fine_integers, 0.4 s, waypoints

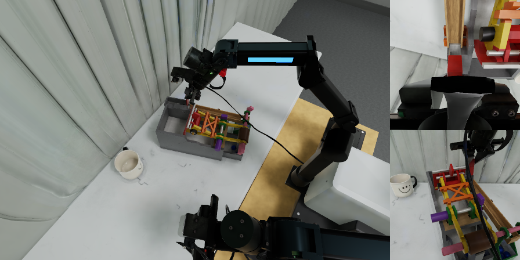R 542 -28 190, 45 17 -88, -36 93 0, 26. L 261 381 281, 76 37 -53, -43 90 2, 43. Camera 192 420 874, 30 -42 -86, -83 -56 -1
54202,-2843,19025,-4839,25974,1208,2555,26135,38103,28115,-4601,20892,2825,4257

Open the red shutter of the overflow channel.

54265,-2538,19484,-4929,25837,1448,4055,26128,38113,28087,-4586,20855,2754,4356
